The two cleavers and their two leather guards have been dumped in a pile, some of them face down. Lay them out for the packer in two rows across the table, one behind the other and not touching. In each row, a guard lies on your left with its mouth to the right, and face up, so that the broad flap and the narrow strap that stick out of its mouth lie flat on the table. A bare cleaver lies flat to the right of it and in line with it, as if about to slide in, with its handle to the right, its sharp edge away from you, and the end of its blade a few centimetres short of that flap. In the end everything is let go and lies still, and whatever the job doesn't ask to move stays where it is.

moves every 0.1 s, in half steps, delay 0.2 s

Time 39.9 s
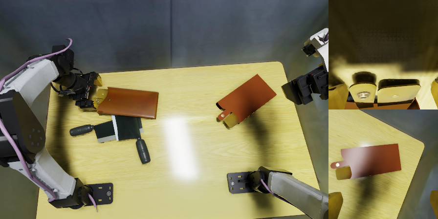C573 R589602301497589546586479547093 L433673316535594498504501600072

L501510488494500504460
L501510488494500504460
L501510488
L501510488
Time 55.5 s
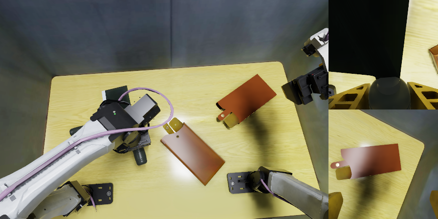C573 R589602301497589546586479547093 L478651265502600491595501531037

L506472544528524497490
L503474558536530500490
L503474566544536500490
L509472570548538500490
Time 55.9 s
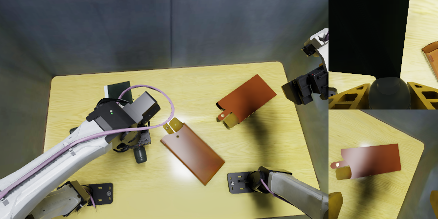C573 R589602301497589546586479547093 L479648268503600498597497522037

L511470573552540498490
L511472571552540500490
L511474569554540501490
L511476567554540503490
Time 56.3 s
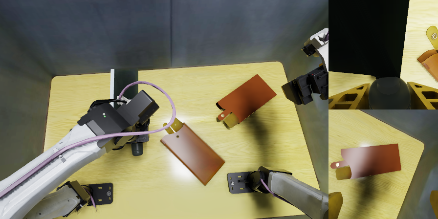C573 R589602301497589546586479547093 L479644275505599516600494503037

L513476567554540501490
L517470567556540499490
R484504501506492500478 L521466569558540497490
R470508503512484503478 L523462571560540497490
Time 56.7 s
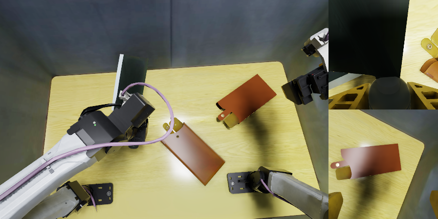C573 R589602301497589546586479547093 L478643279509594532598497482037

R448514504520472507488 L525458571562538495490
R430514509526460511500 L529454571562538493490
R417512514529454513500 L529448573564538491490
R413510520533452514500 L529442575564536491490
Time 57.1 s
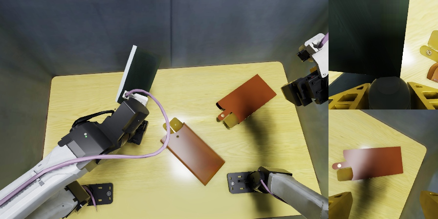C573 R585605300491586551582477553072 L478642283517587546592503460037

R413508522533450514500 L531438574567538489490
R413506522535450514500 L535432570567538487490
R413504522537450514500 L537428566567540485490
R409504520537450514500 L541422562567542483490
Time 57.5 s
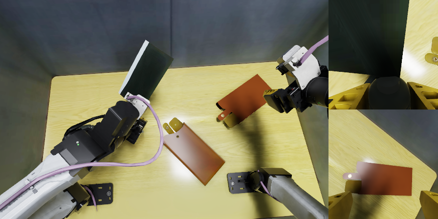C573 R573608300474578557570474567072 L478641288525578558582514445037

R409502518537450516500 L543418560567542481490
R409500518537450516500 L543414556569544479490
R411498516537450516500 L546408552571546479490
R409498514539448516500 L546404548571546479490
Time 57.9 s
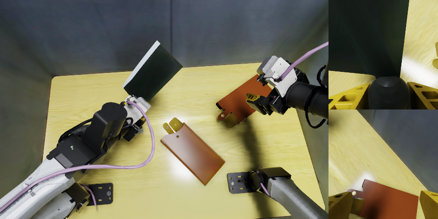C573 R561612301456568559555468577072 L479641292537567564570525434037

R409496512539448516500 L546396544573548477490
R409496510539448516500 L546392540575548477490
R409494510539448516500 L544390534575548477490
R410496508539448516500 L545388530577550478490
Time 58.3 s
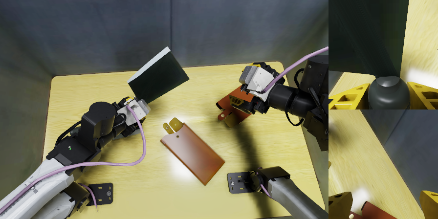C573 R549615302438556555538460583072 L480639295551555566557536426037

R410502508537448516500 L543390524577550478490
R410504506537450518500 L539394520577550480490
R410502504537450518500 L539400514575552481490
R412500502537448518500 L538400508575552483490
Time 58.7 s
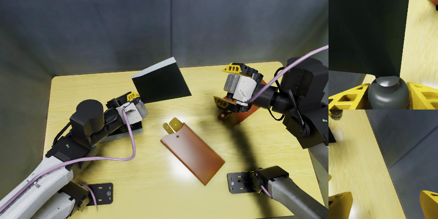C573 R537618303423544546521449583072 L483634298566540564543550425037

R412500500539448518500 L536400500577552484490
R414502498539448518500 L532402494577554484490
R414504492537448516500 L531406485577554484490
R416504492537448516500 L527410479575552485490
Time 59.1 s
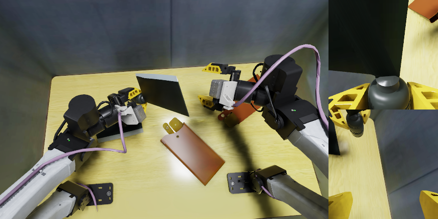C573 R525620305411533532506438578072 L485630299579526556529564429037

R416504490539448518500 L525414473571548487490
R420498492539450518500 L521418471567544487490
R440484493533462516500 L517428477555532489490
R448478492531466515500 L511442484545522488490
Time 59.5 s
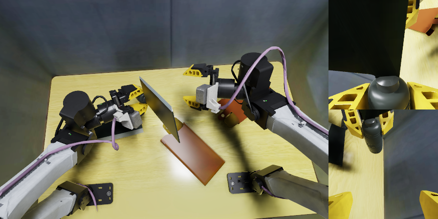C573 R513626305404525514492429570072 L488625297590513542518576438037

R454480492527470515500 L506452490537514490490
R452492492524470511500 L504462496531510489490
R458500492518474509500 L502470498526508491490
R470498491514480507500 L500472498524506491490
